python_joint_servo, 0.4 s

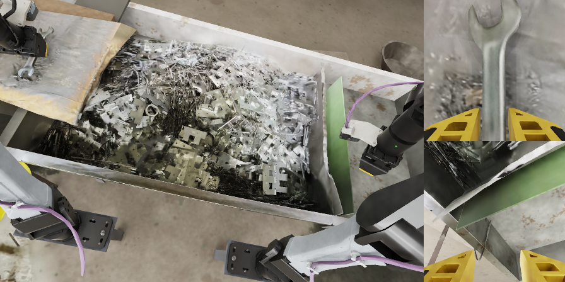R joints -29 103 94 -80 12 -91, 276 -441 263, -9 -20 -98, 89 -46 1, 33. L joints 32 109 87 -44 11 20, 397 461 216, 43 4 -90, 16 -99 3, 18. Camera 0 5 752, 43 -8 -90, 17 -97 17
right.servo_j([-0.498, 1.799, 1.641, -1.403, 0.217, -1.591])
right.gripper.move(0.033)
left.servo_j([0.556, 1.900, 1.511, -0.774, 0.196, 0.349])
left.gripper.move(0.018)

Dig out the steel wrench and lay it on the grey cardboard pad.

right.gripper.move(0.034)
left.servo_j([0.564, 1.882, 1.404, -0.624, 0.247, 0.375])
left.gripper.move(0.000)
